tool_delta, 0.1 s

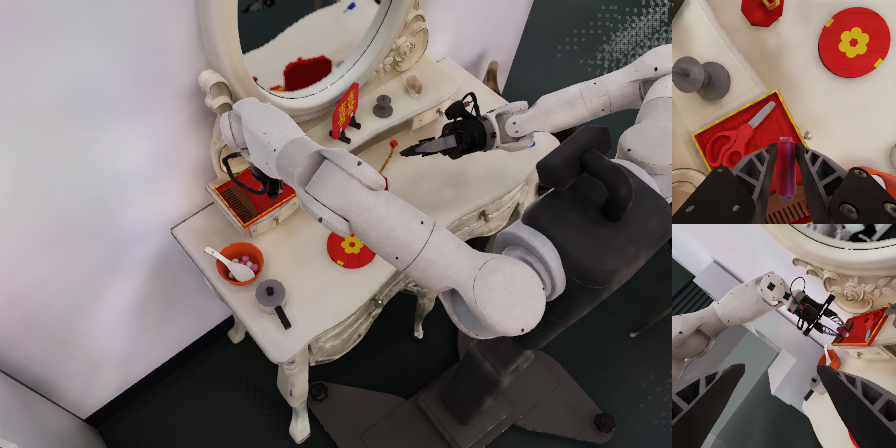R 164 946 759, -93 -9 -35, -28 80 53, 74. L -142 1080 766, 12 99 11, 18 9 -98, 18. Camera 1357, 0 85 52, 100 0 0

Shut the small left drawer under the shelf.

R500500500500500500501 L502494501495498511482
